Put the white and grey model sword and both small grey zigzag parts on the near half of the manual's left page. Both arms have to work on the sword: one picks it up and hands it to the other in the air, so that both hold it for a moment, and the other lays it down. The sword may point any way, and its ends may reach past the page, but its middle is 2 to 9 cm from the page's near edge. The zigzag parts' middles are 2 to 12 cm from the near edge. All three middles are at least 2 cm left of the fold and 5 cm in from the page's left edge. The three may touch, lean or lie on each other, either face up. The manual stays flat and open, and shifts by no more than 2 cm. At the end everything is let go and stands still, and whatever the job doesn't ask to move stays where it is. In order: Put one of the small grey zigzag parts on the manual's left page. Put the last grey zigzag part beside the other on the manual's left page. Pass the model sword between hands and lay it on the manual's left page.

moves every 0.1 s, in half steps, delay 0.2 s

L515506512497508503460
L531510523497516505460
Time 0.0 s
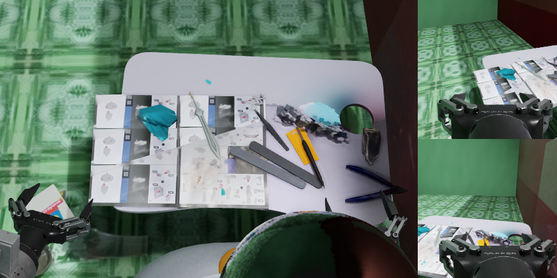C567 R569752331484529594599502517102e592696176 L439748328520556580596505472102e455718187

L553514541494526509460e397500534
L566520549491532510464e373502557
L581524559490538514476
L584528564490540516487
L591524570490544514500
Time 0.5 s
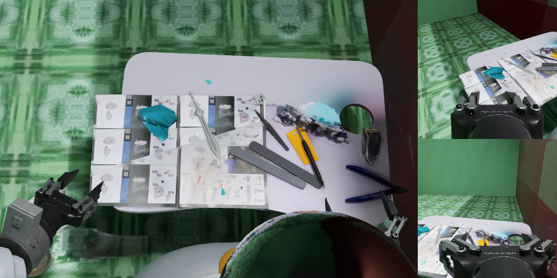C567 R569752331484529594599502517102e592696176 L450751337531562572588510454046e434717198

L589528568488544515500
L582540557484546521500e336380717
L579538561487544519500
L577532568489542518500
L584532572488546520500e496458712
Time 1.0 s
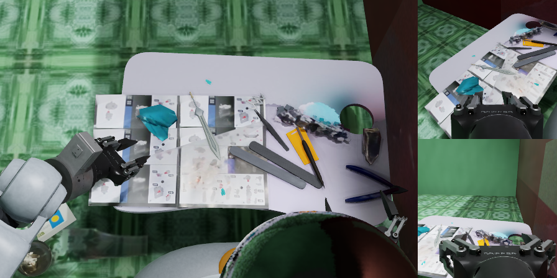C567 R569752331484529594599502517102e592696176 L473758354546574550563513423038e395702240

L588534580488550522500e524460724
L594536590487554524500e557478727
L594534596487556525500e587486722
L586528596489550524500e606482697
L572526586490542520500
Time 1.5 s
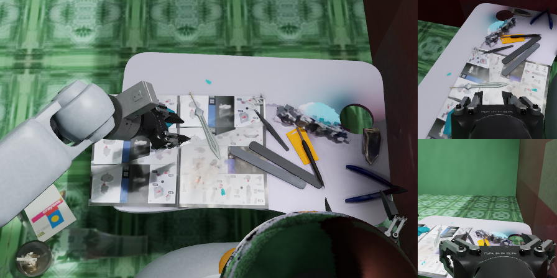C567 R569752331484529594599502517102e592696176 L494766369550584523528509404038e398696284

L565530574488540520500
L567532574491532516500
L570534579492524512500
L562538569493520511500
L555536565495520511500
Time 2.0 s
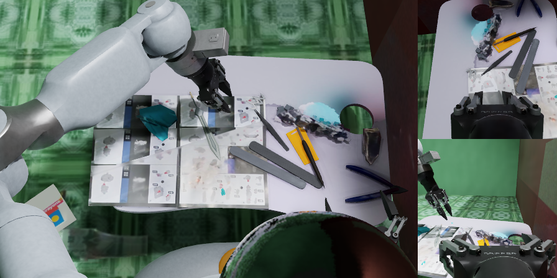C567 R569752331484529594599502517102e592696176 L517772387541591497488502401038e428692322

L538530552495516509500
L527522545496510507500
L507514529498502506500
L496506514
L490500506
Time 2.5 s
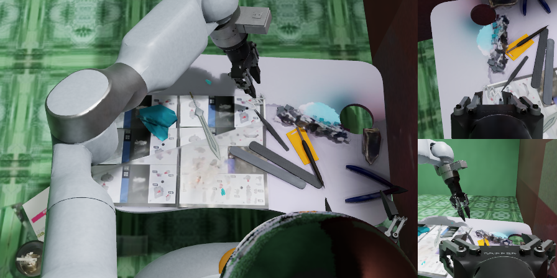C567 R569752331484529594599502517102e592696176 L530779399534593486472496404038e459690334

L495500503
L495500503
L495500503
hold
hold
hold
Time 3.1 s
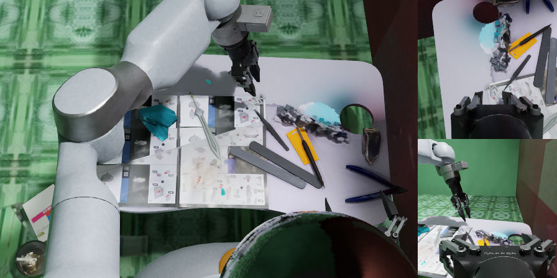C567 R569752331484529594599502517102e592696176 L530780400533594487473496404038e461690335

hold
L507514498498498499500
L514530495498494499500
L522542489498494499500
L521544485498494499500
L515536490
L508528492
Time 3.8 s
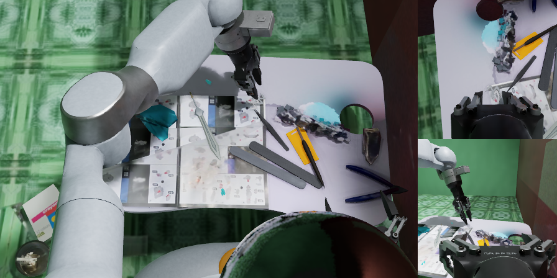C567 R569752331484529594599502517102e592696176 L532785400533594488477496403038e464692334

L505524495
L503524497
L502516494
L502508494
L503504495
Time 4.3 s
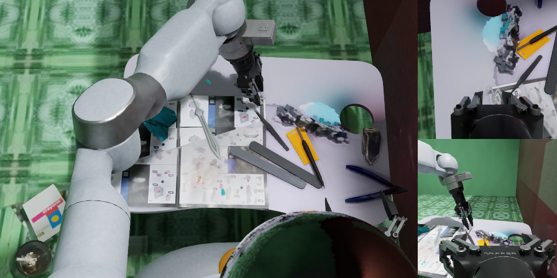C567 R569752331484529594599502517102e592696176 L533791400533594488478496403038e467695333

L501504496
L501504496
L503504495
L503502497
L502500499
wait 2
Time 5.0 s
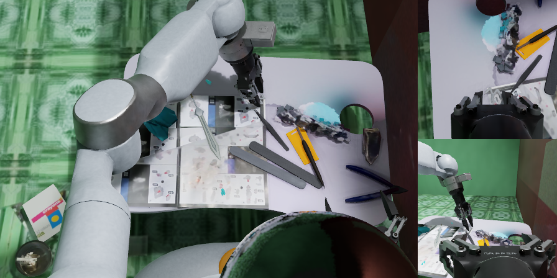C567 R569752331484529594599502517102e592696176 L533791399533594488478495403038e467695333

L502502499
L502506499
L500506500
L500504500
L500504500
L500504500
L498504499
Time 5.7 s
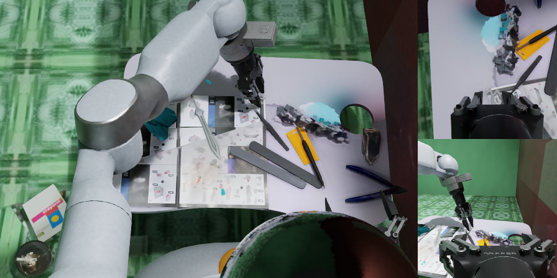C567 R569752331484529594599502517102e592696176 L533792399533593488477495403038e467695333

L498504499
L500504500
L500504500
L498504499
L498504499
L500504500
L500504500
L498504499
L498500499
L498496499
L498496499500498500482
L498498501500498500482
L499498502500500500487
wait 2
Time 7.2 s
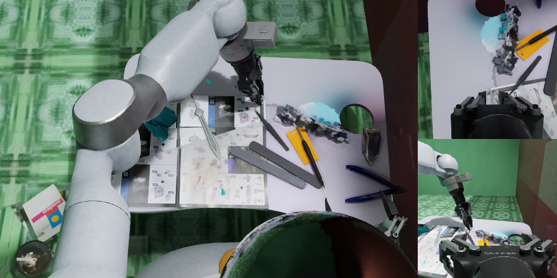C567 R569752331484529594599502517102e592696176 L533791399533594488478495403025e466695333

hold
L499482502500500500506
L499466502
L499456502
L502456501
L504472501
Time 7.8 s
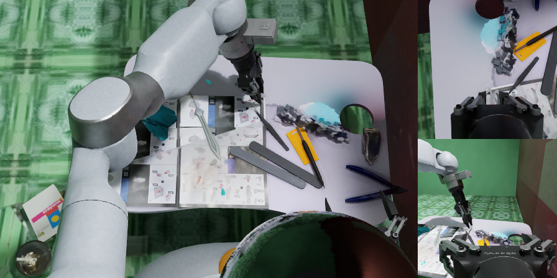C567 R569752331484529594599502517102e592696176 L533788399533594488478495403025e465694334

L503488503
hold
hold
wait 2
L488486491
L476476481
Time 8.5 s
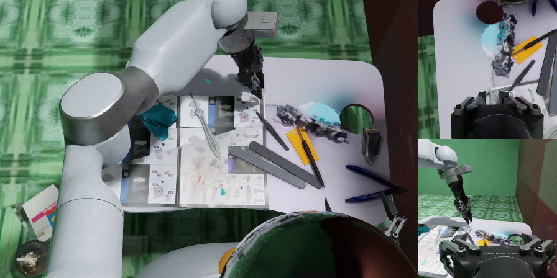C567 R569752331484529594599502517102e592696176 L533783399533594488478495403025e461692334

L453472469
L443474458
L426484445502506499500
L418494434502508499500
L500500500500500500500
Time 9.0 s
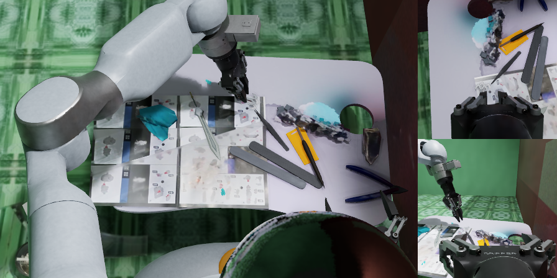C567 R569752331484529594599502517102e592696176 L522778392533594488478495403021e447691331

L500500500500500500500
L496494491
L466504495
L501504496
L503502497
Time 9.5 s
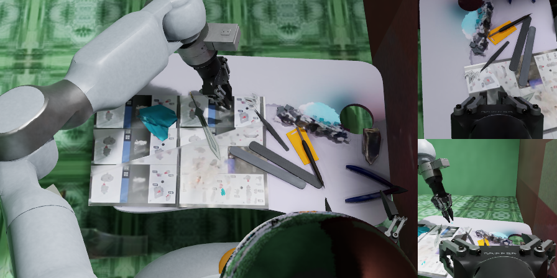C567 R569752331484529594599502517102e592696176 L515777388533594488476496403021e436690328

hold
hold
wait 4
L510504509501504502516
L520508520501506502516
L536510535503512505512
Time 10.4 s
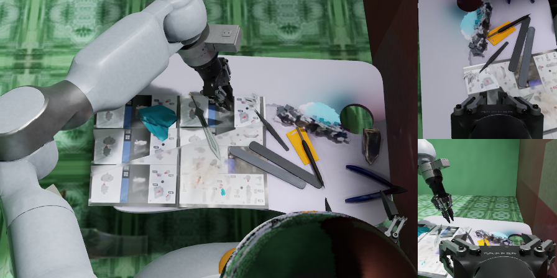C567 R569752331484529594599502517102e592696176 L515778388533594488476496403023e438690328

L539512548504514507500
L543522547504512507500
L538532542504510509500
L521536522500504506500e570498511
L511534507
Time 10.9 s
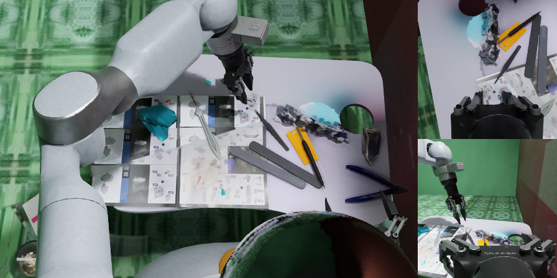C567 R569752331484529594599502517102e592696176 L526782396527595487465498406037e455690334

L493528504
L501522498
L502520499
L500518500
L498512499
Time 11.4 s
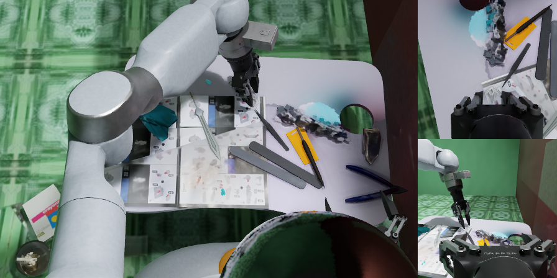C567 R569752331484529594599502517102e592696176 L529789398526596487464497407037e465691334

L498504501
L498502501
hold
hold
hold
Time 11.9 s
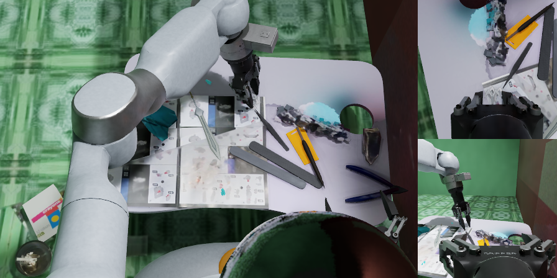C567 R569752331484529594599502517102e592696176 L529791398526596487464497407037e466692334

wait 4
L496502499
L494502500
L494502500500500500483
L494502500500500500483
L495502503502500501487
L497502503502498501495
L497502503
hold
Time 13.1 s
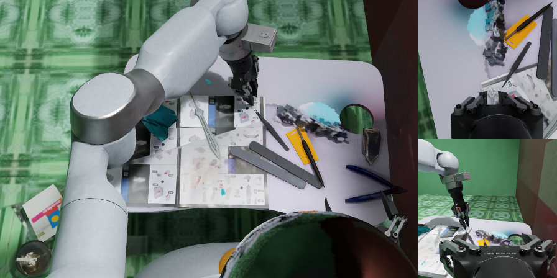C567 R569752331484529594599502517102e592696176 L529791398526596487464497407022e465692334

hold
L498486501
L498470501
L499456502
L508448502
L510464501
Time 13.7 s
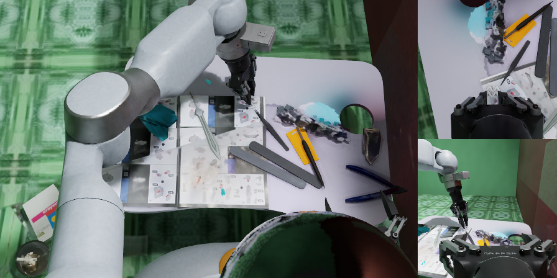C567 R569752331484529594599502517102e592696176 L527788398525596487465497406022e463691334

L510482503
L508492500
L506492500
L509492498
L509492498
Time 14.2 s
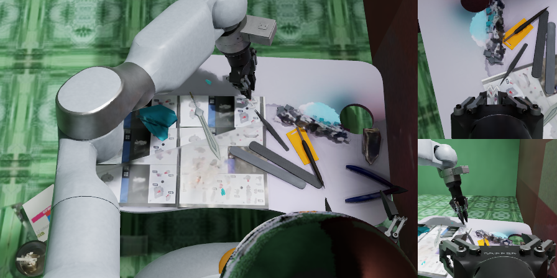C567 R569752331484529594599502517102e592696176 L527784398525596488465497407022e461689335

L506492500
L504494501
hold
hold
hold
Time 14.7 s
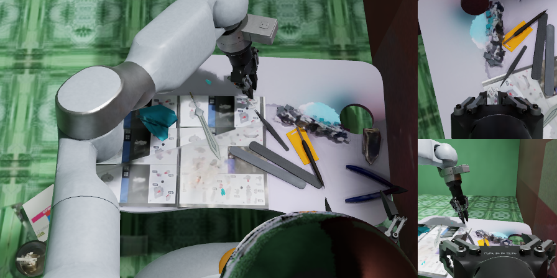C567 R569752331484529594599502517102e592696176 L528783398525596488464497407022e460688335

L485498488
L469498477
L446500463
L436504447500504500500
L421508433
L415508425501504498500
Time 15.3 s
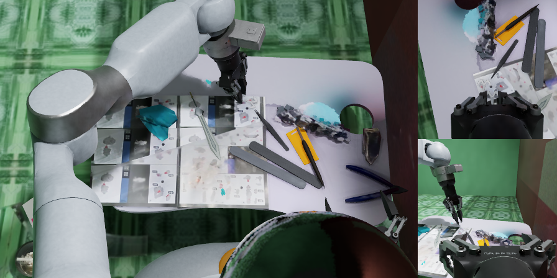C567 R569752331484529594599502517102e592696176 L520782393526596488465498406022e449688332

L409508422502506499500
L411508422
L414508421
L411510422500504500500
L409510422500506500500
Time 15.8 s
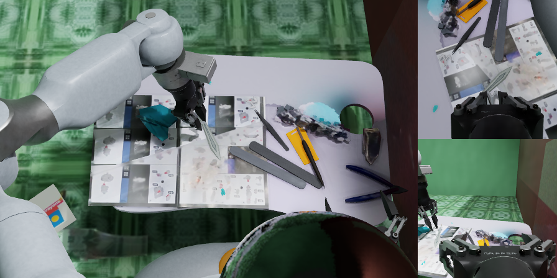C567 R569752331484529594599502517102e592696176 L497783377526596489462499407022e422687320

L411508422
L411508424502504501500
L411508424
L420512429501504498500
L428514437
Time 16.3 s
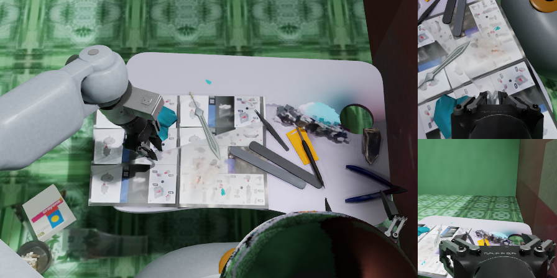C567 R569752331484529594599502517102e592696176 L474784359526596489460501408022e402683302

L447520452
L460524464
L482528476
L487532486
L496520493498502501517e503516497
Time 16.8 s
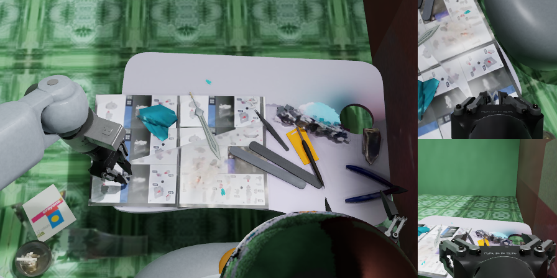C567 R569752331484529594599502517102e592696176 L460788348527596490459502409022e393680289

L497510495499502502517e501514496
L502502499500500500513
L501502496
L499504498
L499504498
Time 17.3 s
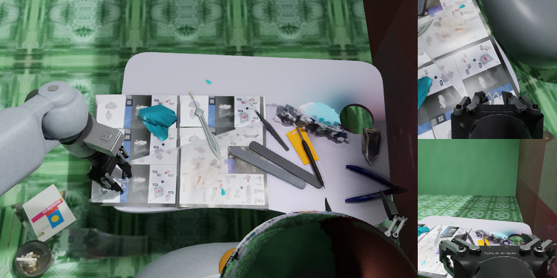C567 R569752331484529594599502517102e592696176 L459791347526596489458501409038e393682288

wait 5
L502478501
L506456502
L528440526
L548436544
L578456565
L591480576504502499500
